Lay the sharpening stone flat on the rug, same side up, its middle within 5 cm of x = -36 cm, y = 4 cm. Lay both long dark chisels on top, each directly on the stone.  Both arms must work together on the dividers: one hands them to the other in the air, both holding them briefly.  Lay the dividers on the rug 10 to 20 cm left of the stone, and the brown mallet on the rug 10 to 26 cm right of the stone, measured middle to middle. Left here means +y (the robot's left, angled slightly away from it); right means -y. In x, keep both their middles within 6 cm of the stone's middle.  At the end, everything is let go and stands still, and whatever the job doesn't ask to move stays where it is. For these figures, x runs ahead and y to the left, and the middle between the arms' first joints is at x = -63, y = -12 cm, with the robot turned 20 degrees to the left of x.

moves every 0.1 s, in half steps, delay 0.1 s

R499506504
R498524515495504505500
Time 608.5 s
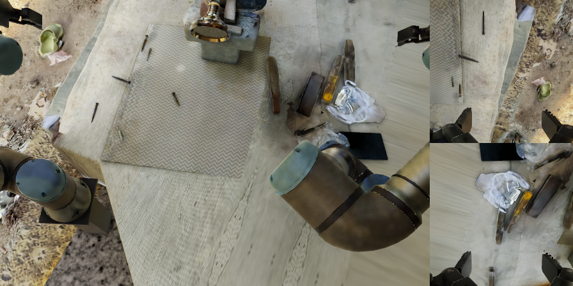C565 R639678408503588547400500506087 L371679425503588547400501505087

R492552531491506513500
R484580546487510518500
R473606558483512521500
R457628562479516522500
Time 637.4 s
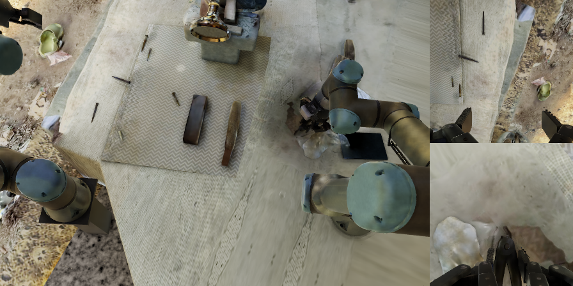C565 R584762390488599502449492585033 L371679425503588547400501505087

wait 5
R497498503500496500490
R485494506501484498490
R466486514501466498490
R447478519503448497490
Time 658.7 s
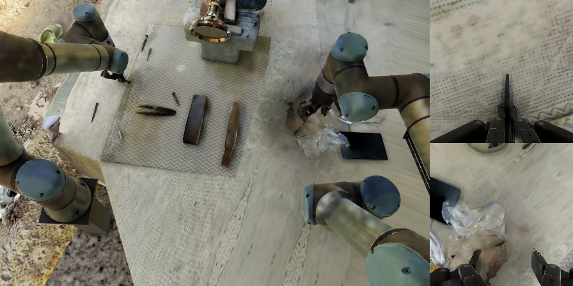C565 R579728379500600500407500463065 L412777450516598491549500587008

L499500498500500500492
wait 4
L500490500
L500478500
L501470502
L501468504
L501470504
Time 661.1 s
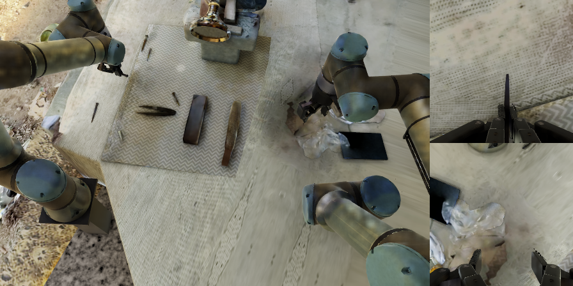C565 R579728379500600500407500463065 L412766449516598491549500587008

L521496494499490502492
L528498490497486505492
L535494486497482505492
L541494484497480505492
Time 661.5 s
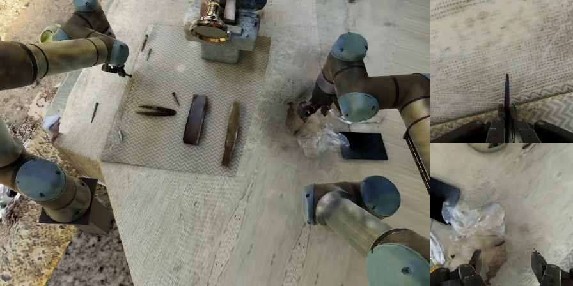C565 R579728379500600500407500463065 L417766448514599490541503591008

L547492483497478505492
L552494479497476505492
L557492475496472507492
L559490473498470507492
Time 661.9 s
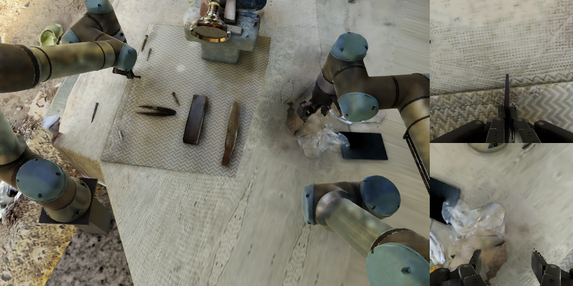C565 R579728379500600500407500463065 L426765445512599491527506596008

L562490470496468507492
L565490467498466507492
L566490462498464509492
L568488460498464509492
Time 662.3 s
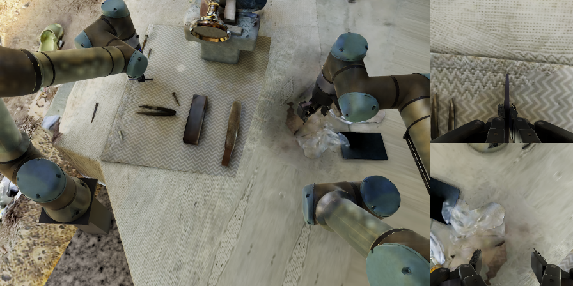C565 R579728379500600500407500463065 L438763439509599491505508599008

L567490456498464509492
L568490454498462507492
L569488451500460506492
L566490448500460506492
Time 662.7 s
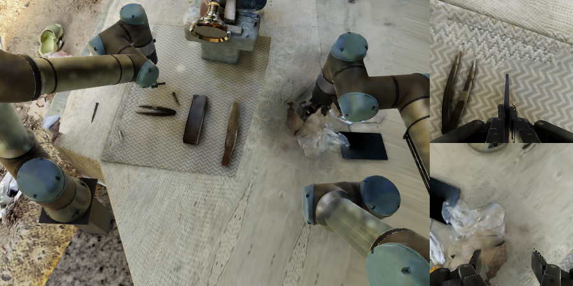C565 R579728379500600500407500463065 L451761431506599492481509598008

L564490447502462508492
L561490445502462508492
L561488443502462506492
L558490442502462506492
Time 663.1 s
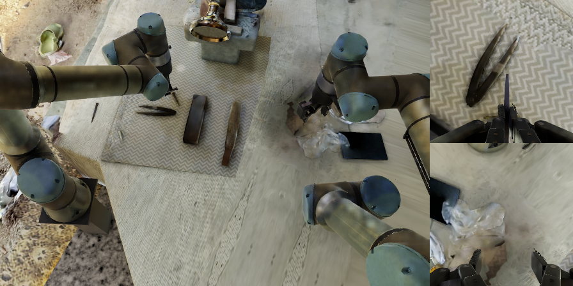C565 R579728379500600500407500463065 L462760421504600494457507590008

L554490441502462506492
L550490442502462506492
L546490443503464503492
L545490446503466503492
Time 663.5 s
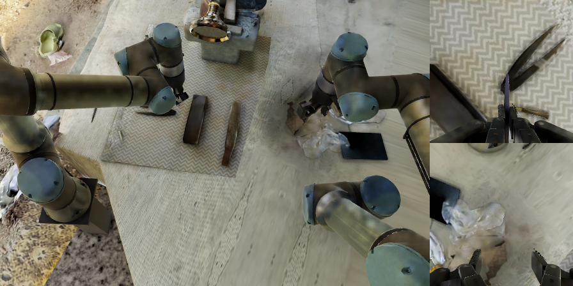C565 R579728379500600500407500463065 L472758411501600496437504577008

L541490447502470501492
L538490450502470501492
L534490451502472501492
L529494454502474501492
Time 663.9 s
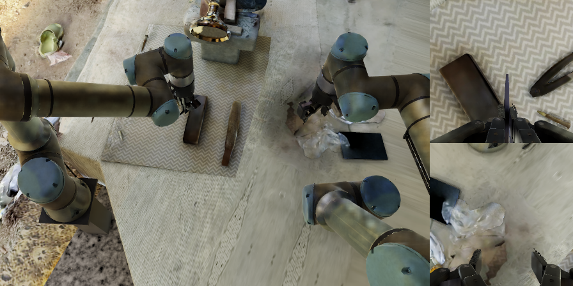C565 R579728379500600500407500463065 L479756401501600498423502564008

L524494460502478501492
L521494465502480501492
L517494470502484501492
L514494475502488499492
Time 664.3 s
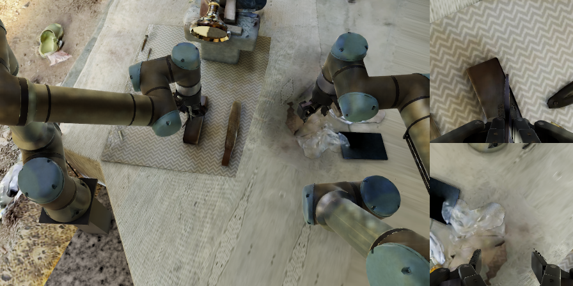C565 R579728379500600500407500463065 L483756395500600499415500553008

L510494483502490499492
L505498488500494500492
L501500496
hold
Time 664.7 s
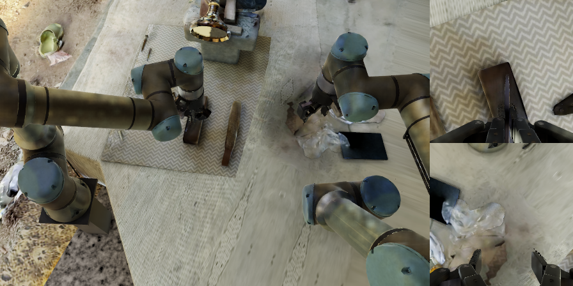C565 R579728379500600500407500463065 L485755392500600500413500550008

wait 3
L500510500
L500522500
L499532498
L499532498
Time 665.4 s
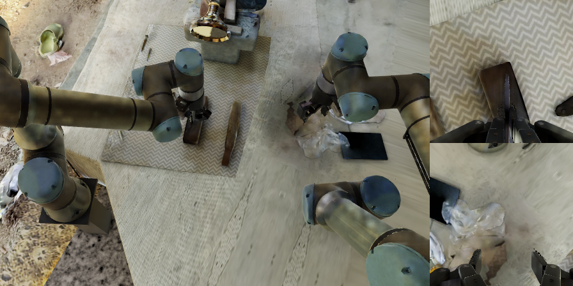C565 R579728379500600500407500463065 L485758393500600500413500550008

L499522498
L498516501
L498514499
L498516499
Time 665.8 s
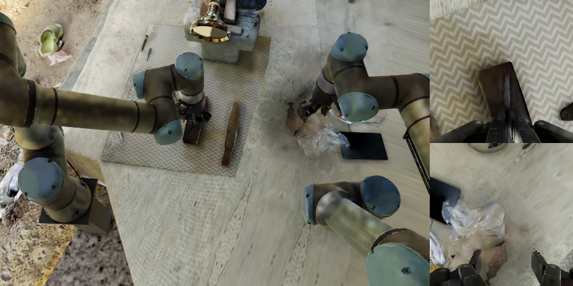C565 R579728379500600500407500463065 L485761393500600500413500550008

L498514499
L499508498
L499506498
L499504498500500500514
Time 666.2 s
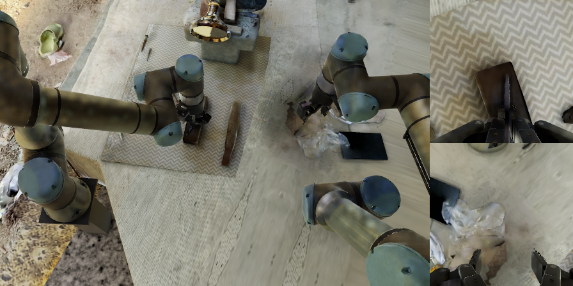C565 R579728379500600500407500463065 L485763392500600500413500550008

L498502501500500500513
L498502501500500500513
hold
hold
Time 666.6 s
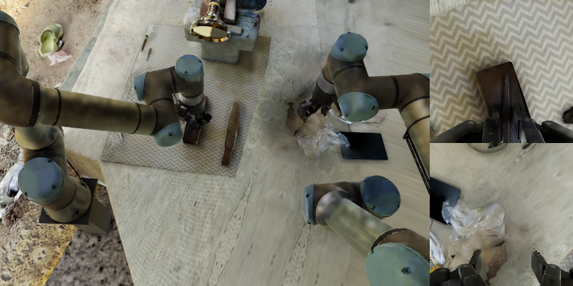C565 R579728379500600500407500463065 L485763393501600500413501550021

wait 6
L500488500
L500478500
L502468499500500500508
L502466499500500500508
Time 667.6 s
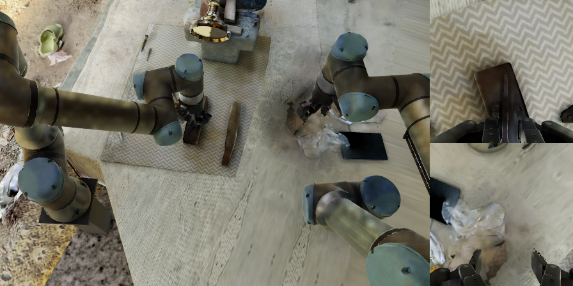C565 R579728379500600500407500463065 L485761392500600500413500550021

L502466499500500500507
L502466499
L502478499
L502488499
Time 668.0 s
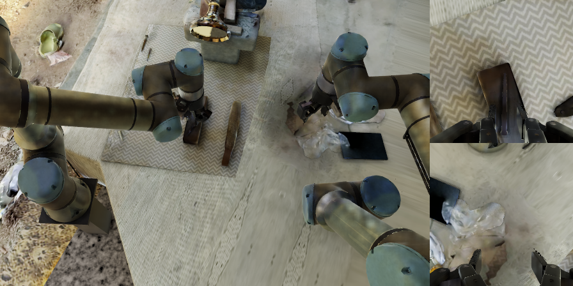C565 R579728379500600500407500463065 L485756392500600500413500550029

L502496499
L502496499
hold
hold
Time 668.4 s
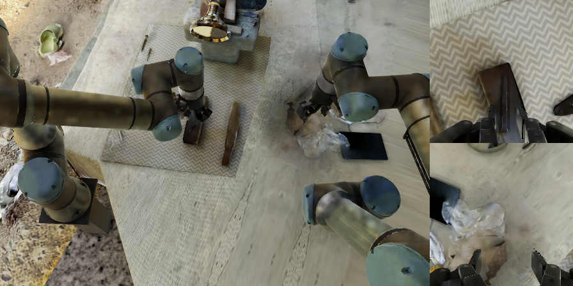C565 R579728379500600500407500463065 L485755392500600500413500550029

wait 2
L487502512500498500500
L447504540500492500500
L389510577500486500500
L329516602500480500500
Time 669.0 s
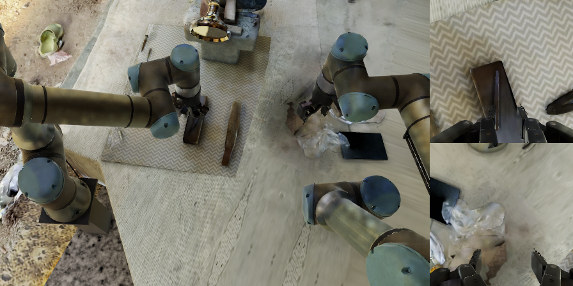C565 R579728379500600500407500463065 L476756399500600500411500546029

L283522607500474500500
L252528593500470500500
L236530567500470500500
L241532534500470500500
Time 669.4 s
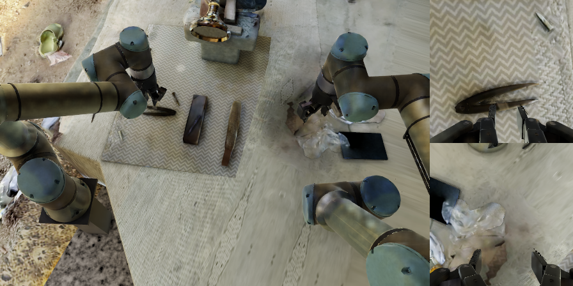C565 R579728379500600500407500463065 L434760416500600500405500530029

L260532504500472500500
L296532483500474500500
L345526473500480500500
L404518477500488500500
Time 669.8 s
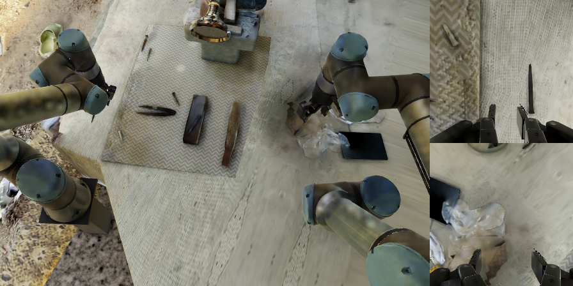C565 R579728379500600500407500463065 L395765415500600500401500514029

L457508489
L489502497
hold
hold
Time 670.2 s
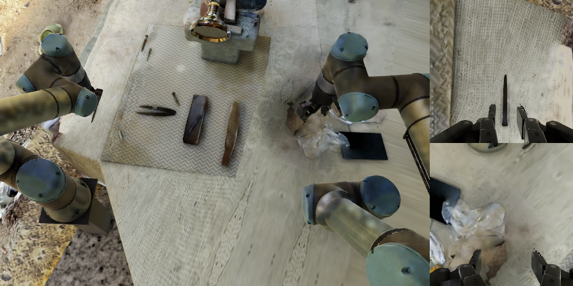C565 R579728379500600500407500463065 L390766414500600500401500512029

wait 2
L500510500499500496500
L500520500
L498528501496500493500
L498526499496500495500
L498526499496500495500
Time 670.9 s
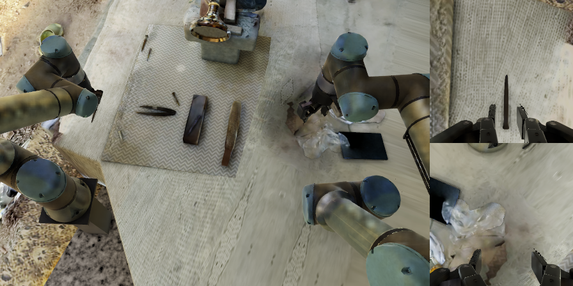C565 R579728379500600500407500463065 L390770414504600498401504512029

L500526500499500496500
L500526500
L499526498499500496500
L501524498
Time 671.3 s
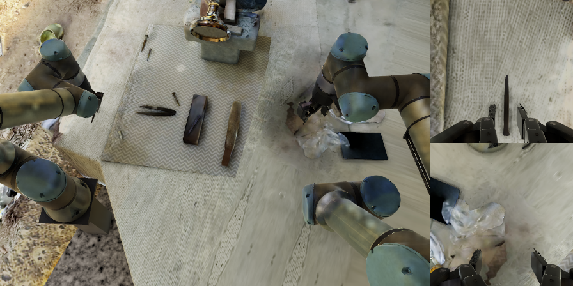C565 R579728379500600500407500463065 L390774414506600498401506512029

L499522498
L499516498
L499512498
L499508498
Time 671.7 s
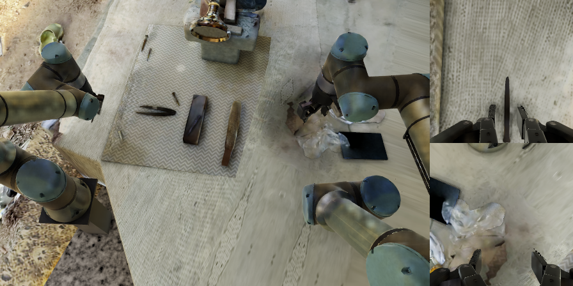C565 R579728379500600500407500463065 L390777414507600498401507512029

L499506498
L499504498500500500470
L499502498500500500470
L499502498498500501473
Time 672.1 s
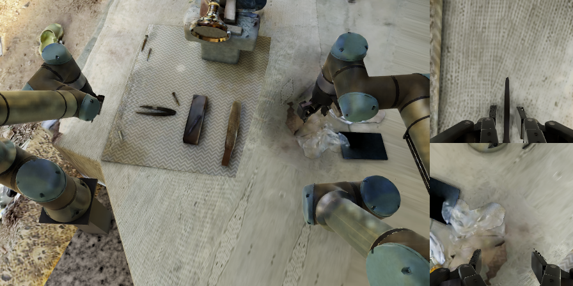C565 R579728379500600500407500463065 L390778414507600498401507512010

L499502498498500501490
L500502500500500500492
L500502500500500500492
L499502498500500500492
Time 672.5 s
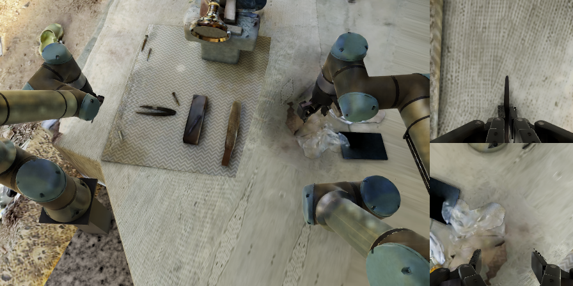C565 R579728379500600500407500463065 L390778414507600498401507512008

hold
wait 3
L499490498
L499480498
L500470500
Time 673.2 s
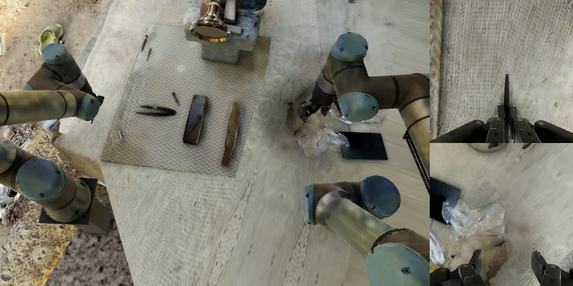C565 R579728379500600500407500463065 L390776413507600497401507512008

L501470502
L501470502
L501470502
L501470502
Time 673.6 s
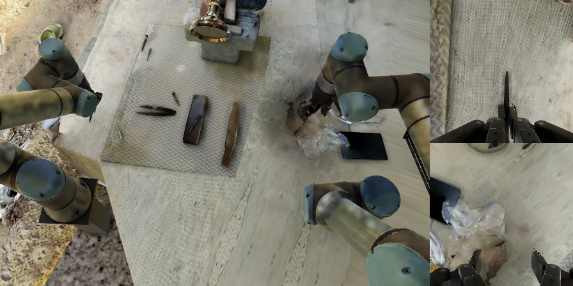C565 R579728379500600500407500463065 L390771413507600497401507512008

L501470502
L501482502
L501492502
hold
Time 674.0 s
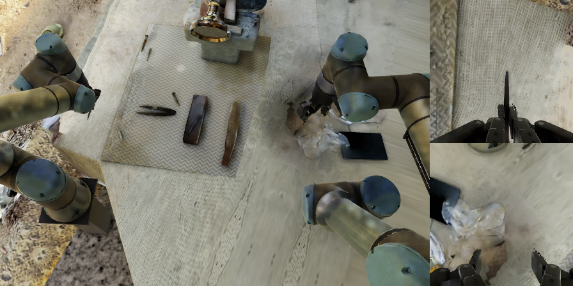C565 R579728379500600500407500463065 L390767414507600497401507512008

hold
L512496507501502502492
L548488524501506502492
L602478546501514504492
L660470559501520504492
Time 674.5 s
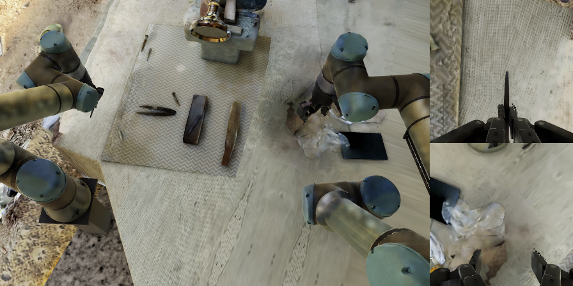C565 R579728379500600500407500463065 L398766417506600498401506515008

L709464555501526504492
L745464536501530504492
L767466510501532504492
L773472479504530505492
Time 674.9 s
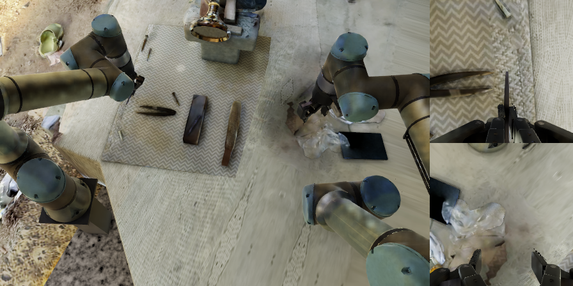C565 R579728379500600500407500463065 L440759425503600498406504533008

L761478451503528503492
L726484434503524503492
L675490434502520501492
L609494452502512501492
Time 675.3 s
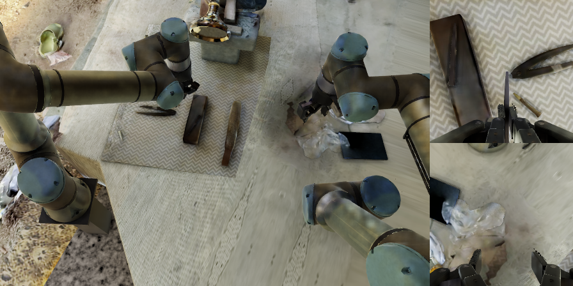C565 R579728379500600500407500463065 L483755415501600499412501547008

L548498478
L511500495
hold
hold
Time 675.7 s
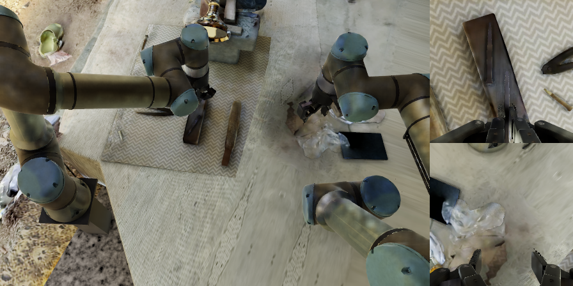C565 R579728379500600500407500463065 L489755412501600500413501550008

hold
L500512500
L500524500
L500532500
L500530500
L500522500
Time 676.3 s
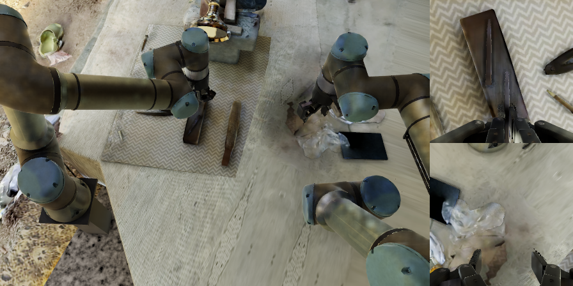C565 R579728379500600500407500463065 L489759412501600500413501550008

L499518498
L498516499
L498514499
L500510500
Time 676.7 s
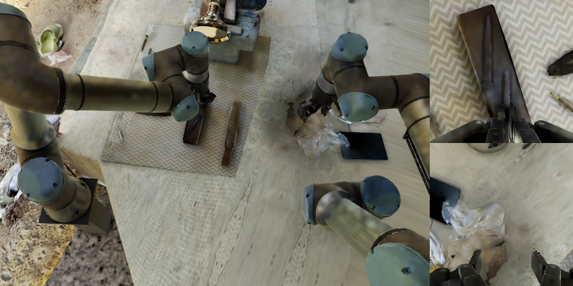C565 R579728379500600500407500463065 L489762412501600500413501550008

L500506500
L500506500
L500504500500500500514
L500502500500500500513
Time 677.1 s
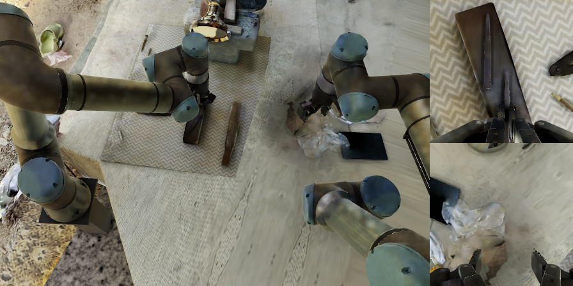C565 R579728379500600500407500463065 L489763412501600500413501550008

L498500501500500500513
hold
hold
hold
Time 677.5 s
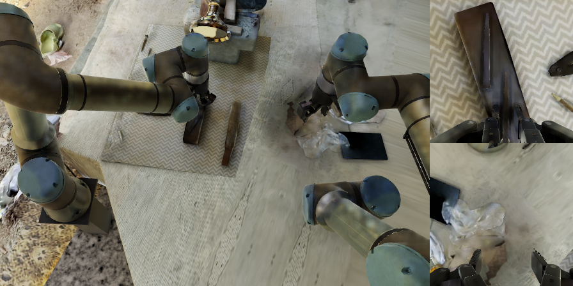C565 R579728379500600500407500463065 L489763412501600500413501549021

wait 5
L500490500
L500478500
L502468499500500500540
L502468499500500500540
L502468499500500500540
L502470501500500500533
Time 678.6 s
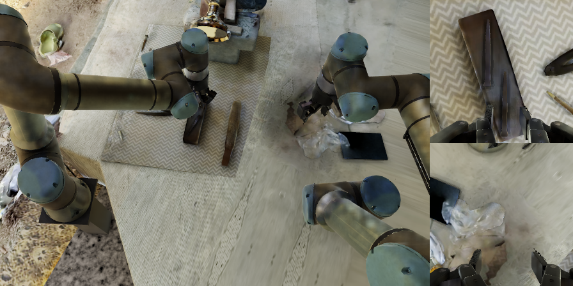C565 R579728379500600500407500463065 L488758412500600500413500549050

L504480501500500500519
L502490501500500500506
hold
hold
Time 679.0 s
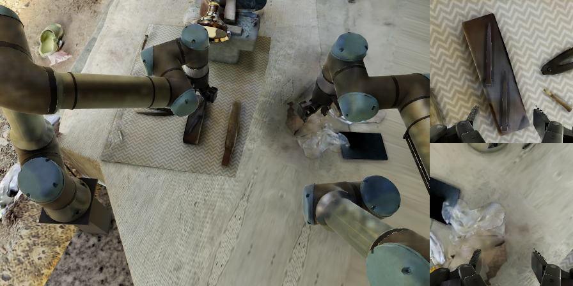C565 R579728379500600500407500463065 L488755412500600500413500549069

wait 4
L478490510500496500500
L417466538500484500500
L330434567500468500500
L252412577500454500500
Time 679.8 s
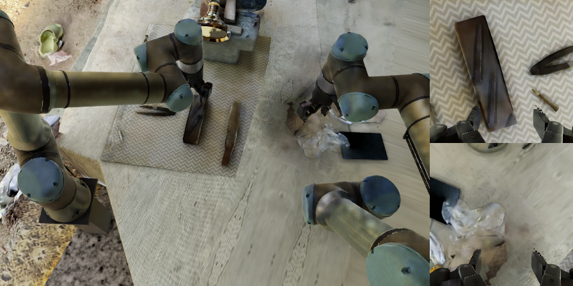C565 R579728379500600500407500463065 L475749418500600500409500542069

L207406558500446500500
L306442528500466500500
L309452502500466500500
L306460482500464500500
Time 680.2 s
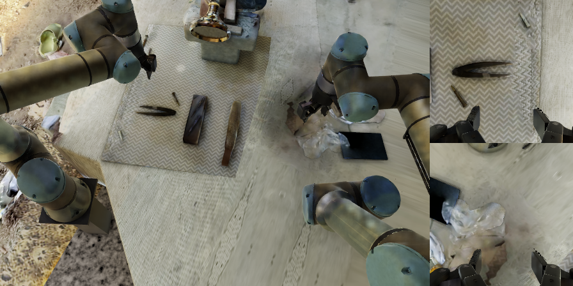C565 R579728379500600500407500463065 L436737426500600500402500518069

L272454467500456500500
L358476468500472500500
L437492483500488500500
L484500496
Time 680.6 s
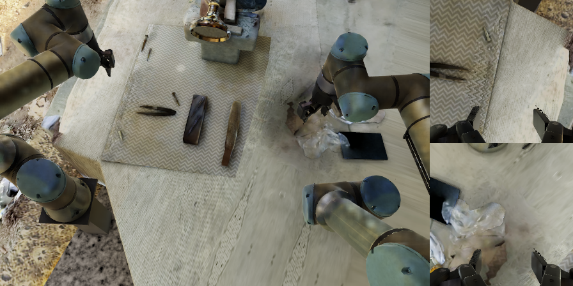C565 R579728379500600500407500463065 L404730421501600500400501497069

hold
hold
hold
hold
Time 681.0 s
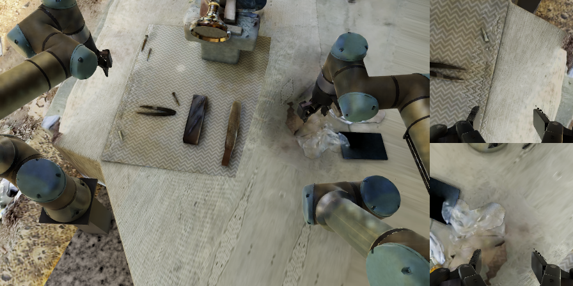C565 R579728379500600500407500463065 L404730421501600501400501497069

hold
hold
hold
hold
